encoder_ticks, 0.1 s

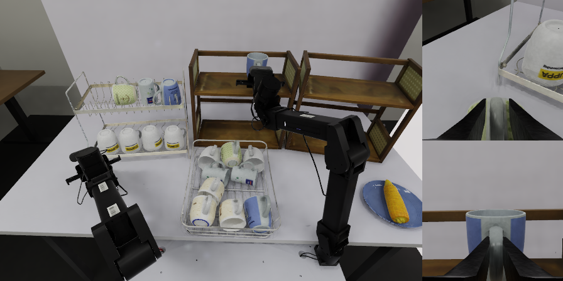R joints 30 104 82 40 31 -9, 510 -109 352, 96 -3 26, -2 -100 -2, 13. L joints 38 43 20 0 -2 0, 232 490 119, 71 58 -39, 63 -78 -1, 26. Camera -322 50 704, 76 2 -65, 2 -100 0
2388,3233,2982,2507,2398,1949,13,2477,2540,2279,2049,2030,2053,26

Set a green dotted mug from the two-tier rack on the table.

2384,3231,2977,2512,2387,1946,34,2477,2542,2280,2046,2028,2053,27
